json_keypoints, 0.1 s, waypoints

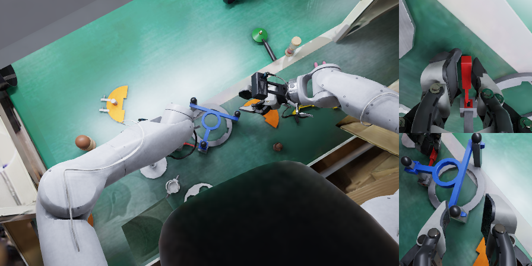R 398 -203 139, 30 81 -50, 91 -41 -12, 39. L 386 27 21, 5 6 -100, 78 -63 0, 11. Camera 192 19 1037, 18 -7 -98, -37 -93 0
{"right": {"points": [362.5, -300.8, 199.1, 371.4, -190.9, 143.1, 425.0, -215.0, 135.7]}, "left": {"points": [380.9, 19.6, 140.9, 398.5, 16.9, 21.2, 374.4, 36.5, 21.3]}}

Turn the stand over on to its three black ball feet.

{"right": {"points": [327.2, -294.9, 175.6, 348.8, -190.6, 112.6, 400.4, -221.4, 108.1]}, "left": {"points": [380.0, 20.7, 141.3, 394.7, 19.6, 21.7, 378.4, 33.0, 21.4]}}
